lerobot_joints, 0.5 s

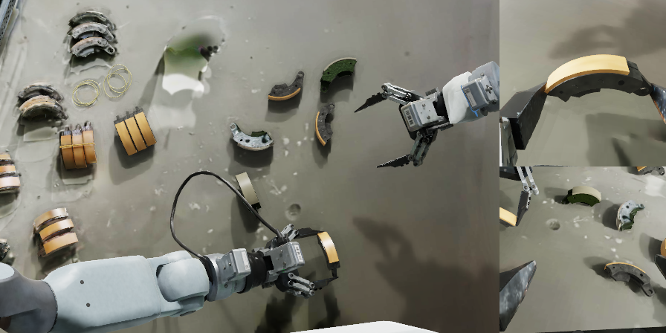R joints -22 42 -50 53 28 43 -61, 365 -213 122, -14 80 -59, 96 25 12, 101. L joints 35 -62 78 -73 -37 -19 3, 179 -129 39, 7 -88 -48, -98 -15 14, 83. Camera 138 18 1331, 17 -2 -99, -13 -99 0
{"right_j1.pos": -22.4, "right_j2.pos": 41.6, "right_j3.pos": -50.3, "right_j4.pos": 53.3, "right_j5.pos": 28.2, "right_j6.pos": 43.2, "right_j7.pos": -61.2, "right_grip.pos": 100, "left_j1.pos": 34.8, "left_j2.pos": -61.9, "left_j3.pos": 77.5, "left_j4.pos": -73.2, "left_j5.pos": -37.0, "left_j6.pos": -19.2, "left_j7.pos": 2.9, "left_grip.pos": 82}

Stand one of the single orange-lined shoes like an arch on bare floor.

{"right_j1.pos": -22.4, "right_j2.pos": 41.6, "right_j3.pos": -50.3, "right_j4.pos": 53.3, "right_j5.pos": 28.2, "right_j6.pos": 43.2, "right_j7.pos": -61.3, "right_grip.pos": 100, "left_j1.pos": 38.2, "left_j2.pos": -68.7, "left_j3.pos": 78.1, "left_j4.pos": -55.8, "left_j5.pos": -20.8, "left_j6.pos": -37.9, "left_j7.pos": 0.2, "left_grip.pos": 66}
